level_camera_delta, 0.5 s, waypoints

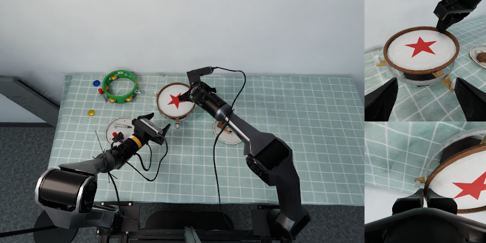R 53 730 431, -4 86 51, -97 8 -21, 5. L -89 734 311, 56 37 74, 80 0 -60, 75. Camera 851, 0 92 39, 100 0 0

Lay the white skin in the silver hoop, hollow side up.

R503511503500501500495 L500500500500500500499
